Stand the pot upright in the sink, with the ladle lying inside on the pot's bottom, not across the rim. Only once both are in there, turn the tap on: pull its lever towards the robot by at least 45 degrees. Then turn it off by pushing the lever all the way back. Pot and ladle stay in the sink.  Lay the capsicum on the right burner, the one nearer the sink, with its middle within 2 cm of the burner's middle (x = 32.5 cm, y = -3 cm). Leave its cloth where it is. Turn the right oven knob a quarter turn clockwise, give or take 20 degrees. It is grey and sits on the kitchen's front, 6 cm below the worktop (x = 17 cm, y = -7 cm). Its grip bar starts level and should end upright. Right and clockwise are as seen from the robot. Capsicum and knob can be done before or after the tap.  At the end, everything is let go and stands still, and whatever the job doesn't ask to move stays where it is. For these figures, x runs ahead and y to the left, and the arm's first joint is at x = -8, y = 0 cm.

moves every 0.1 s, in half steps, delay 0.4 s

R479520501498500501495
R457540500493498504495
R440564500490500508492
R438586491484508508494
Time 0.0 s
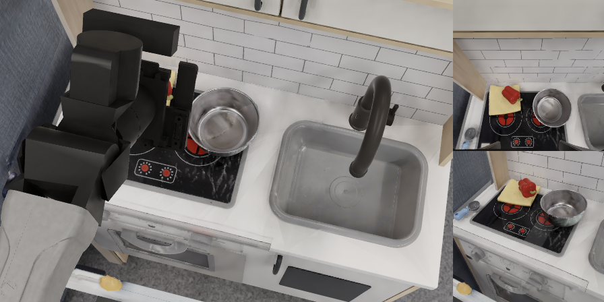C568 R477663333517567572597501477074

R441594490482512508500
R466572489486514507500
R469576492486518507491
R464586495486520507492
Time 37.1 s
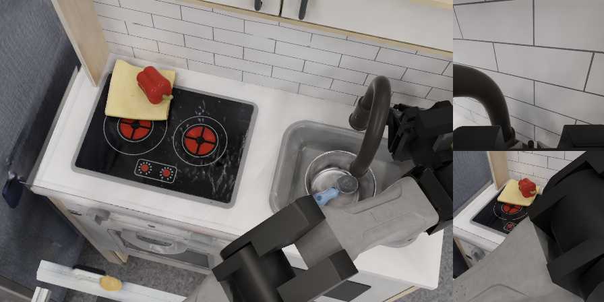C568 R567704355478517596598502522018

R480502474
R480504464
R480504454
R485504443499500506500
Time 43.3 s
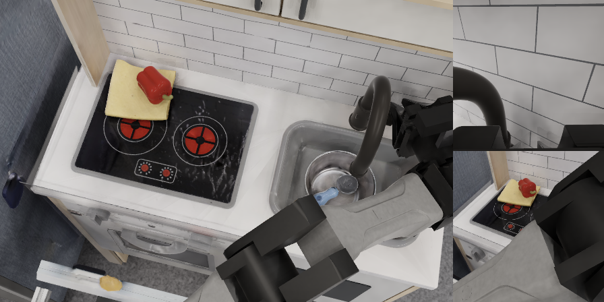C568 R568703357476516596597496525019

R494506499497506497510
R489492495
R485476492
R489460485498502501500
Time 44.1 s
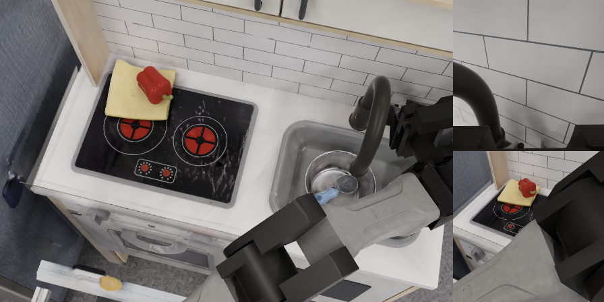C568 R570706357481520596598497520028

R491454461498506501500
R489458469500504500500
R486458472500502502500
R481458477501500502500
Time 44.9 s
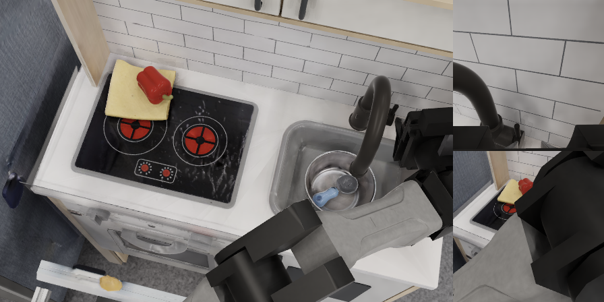C568 R572705350493529595600502507029

R478456488506494499500
R476456490506494499500
R475456492506494499500
R475454492506494499500
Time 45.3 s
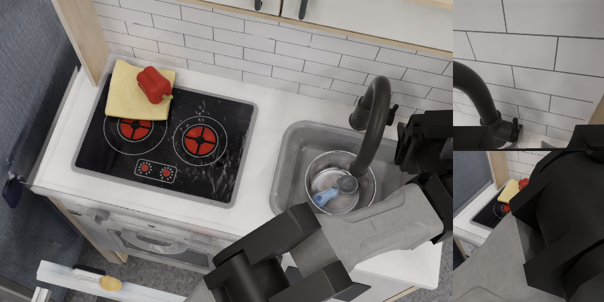C568 R573705348495531595600503504029

R483456496507494498500
R486466499506494499500
R490484500504494501500
R490504498
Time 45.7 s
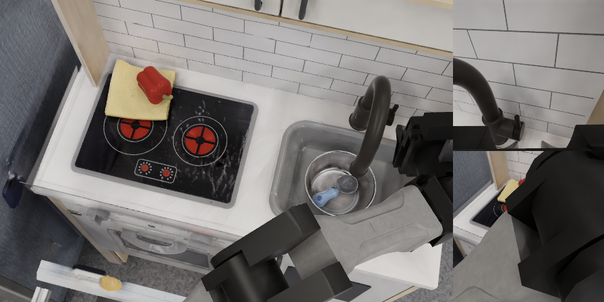C568 R572705347495532595600504504029

R494510499
R498510500
R500508500
R500508500
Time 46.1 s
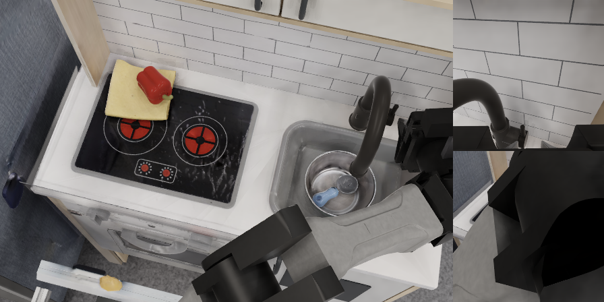C568 R570698346494529596600501506029

R500508500
R500508500
R502506500
R502506500
R502506500
R502506500
R502504500
R502506500
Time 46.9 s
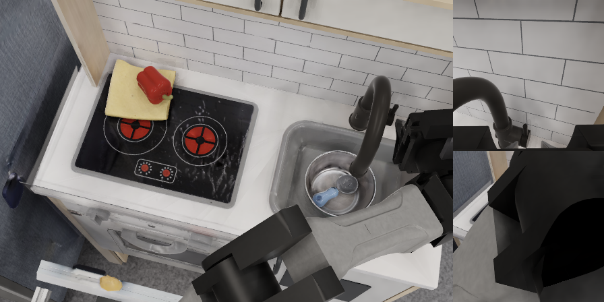C568 R570698346493529596600502507029

R502504500
R502504500
R502504500
R502504500
R500500498496506501500
R501496496492510500500
R500494492484518500500
R498486489477526501500
R505470481472532497500
R509446482469536492500
R497434468467538490500
R487436453466540489500
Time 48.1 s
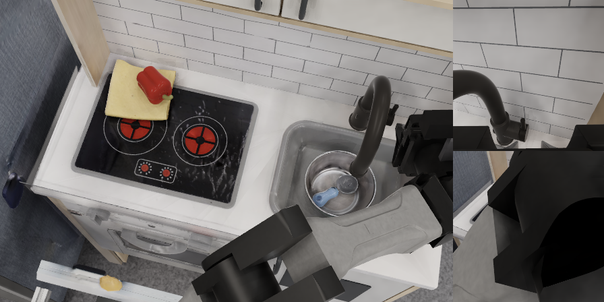C568 R570702344497534594600504502029

R477450435467538492500
R473464423470536495500
R478476437478528497500
R470488437482522500500
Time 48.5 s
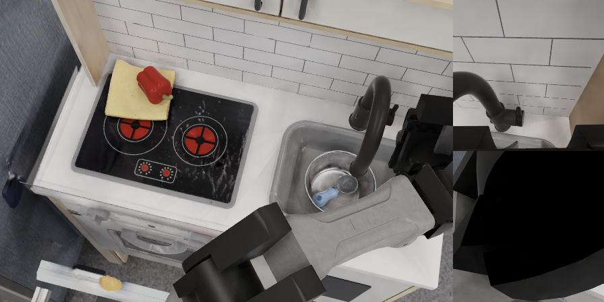C568 R570699340511550586599504486029

R460494435484518500500
R458494438485516501500
R451494449488510497500
R440498459487506493500
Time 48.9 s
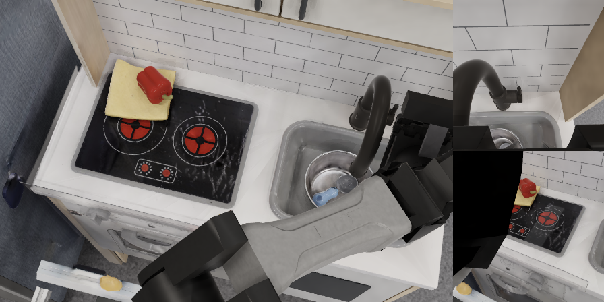C568 R565696330523562575596499472029

R445496472489502493500
R442496486492502490500
R431498504493498488500
R436496507494498492500
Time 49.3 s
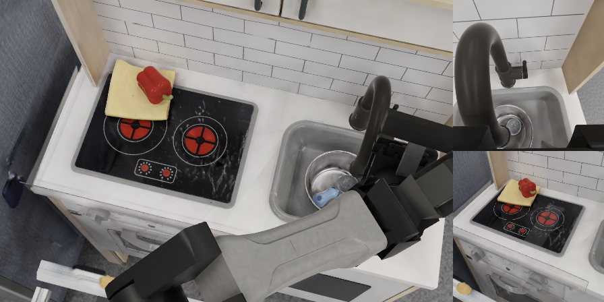C568 R557700321524569568594500467029

R437480513496500493500
R435466515500504492500
R436460517502506492500
R429464520505502497506
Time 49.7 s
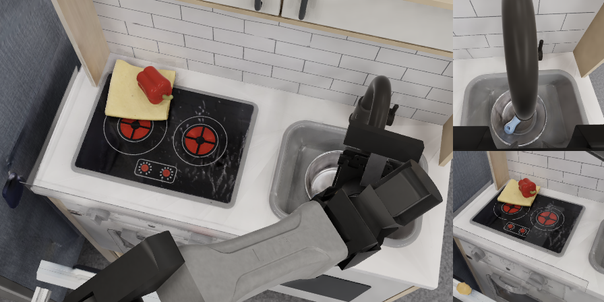C568 R546703318525572564594496467029

R426474517504498501506
R440484510
R436484519507488504507
R426486525509480504507
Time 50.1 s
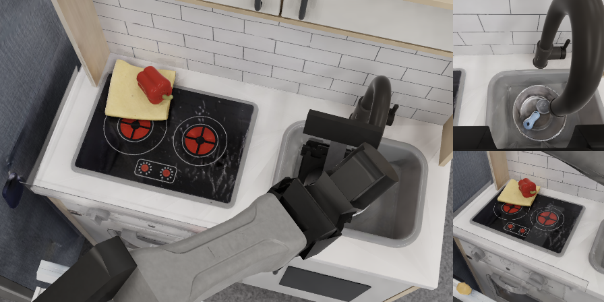C568 R535701321525573564595494470031

R428486526511478505500
R420484534513472505507
R415482537516468504507
R419482536516468502500
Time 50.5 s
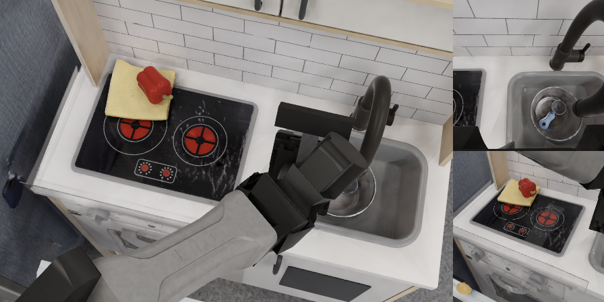C568 R527700323521573565596495474041

R416480539518464502507
R414480541518462502508
R421482536516464502500
R420486540517464504506
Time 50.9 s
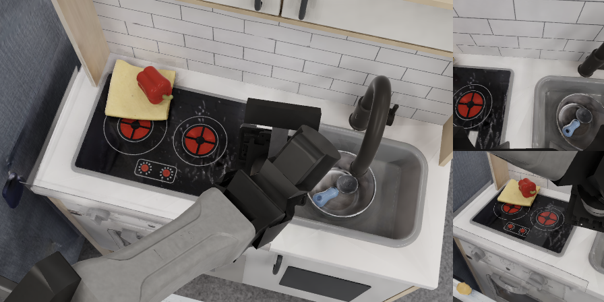C568 R515701327510571570599500486050

R419488544517462504508
R429492538516466504500
R426500542515464506500
R425512547515462508500
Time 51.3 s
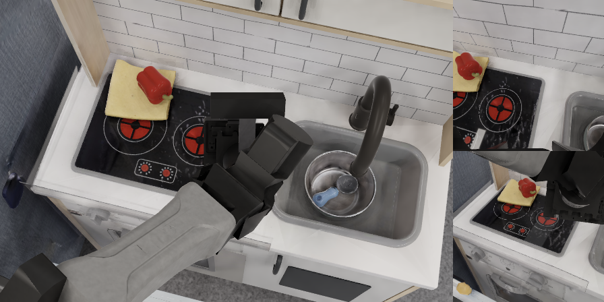C568 R504701333496567574600503503059

R432518541508466508500
R433522545508464508500
R439516557513462507500
R449506556515466506500
